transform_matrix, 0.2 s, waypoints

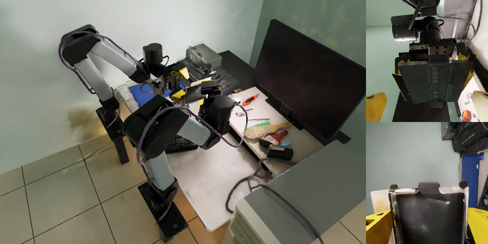R 302 -29 206, 31 95 -3, -6 -1 -100, 82. L 258 24 217, 20 -98 -1, -1 0 -100, 94. Camera -123 -568 787, 36 58 -73, 84 -53 -1
right matrix: 0.949 -0.056 0.311 0.302 -0.312 -0.012 0.950 -0.029 -0.050 -0.998 -0.029 0.206; gripper: 0.082
left matrix: -0.979 -0.014 0.204 0.258 -0.204 0.004 -0.979 0.024 0.013 -1.000 -0.007 0.217; gripper: 0.094

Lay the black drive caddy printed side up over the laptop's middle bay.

right matrix: 0.949 -0.032 0.314 0.303 -0.315 -0.005 0.949 -0.029 -0.029 -0.999 -0.015 0.213; gripper: 0.065
left matrix: -0.979 -0.015 0.204 0.258 -0.204 0.004 -0.979 0.024 0.014 -1.000 -0.007 0.217
